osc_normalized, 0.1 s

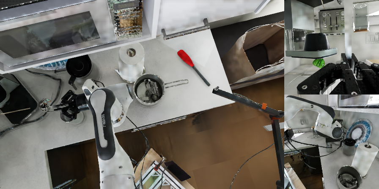R 596 -134 304, 58 77 -27, -78 62 5, 12. Camera 230 -290 1294, 13 -14 -98, -73 -68 0

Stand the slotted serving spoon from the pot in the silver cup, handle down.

[-0.012, -0.026, -0.060, 0.044, -0.016, 0.002, 1.00]
